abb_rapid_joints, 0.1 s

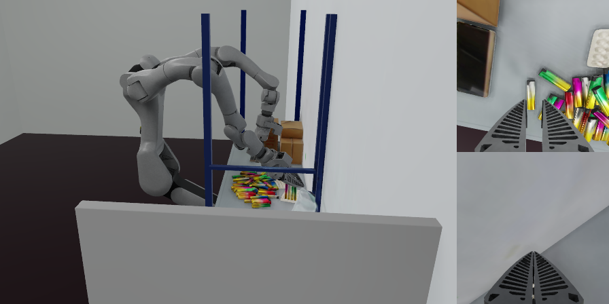R joints 34 -19 -164 -109 -158 30 13, 680 -148 87, 72 20 -67, -34 -74 -59, 0. L joints -30 20 158 -69 164 54 40, 478 206 67, -18 -3 -98, 21 -98 -1, 29. Camera 527 -1767 824, -9 93 -34, 99 10 0
T_ROB_R: MoveAbsJ [34.3,-18.8,-163.8,-109.3,-158.3,30.4,12.8], vmax, fine, tool0;
T_ROB_R: g_MoveTo 0.0;
T_ROB_L: MoveAbsJ [-30.3,19.6,157.7,-68.7,164.4,54.0,40.5], vmax, fine, tool0;
T_ROB_L: g_MoveTo 29.3;

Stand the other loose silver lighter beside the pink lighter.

T_ROB_L: MoveAbsJ [-29.3,19.8,157.7,-67.0,164.7,56.1,40.4], vmax, fine, tool0;
T_ROB_L: g_MoveTo 29.0;
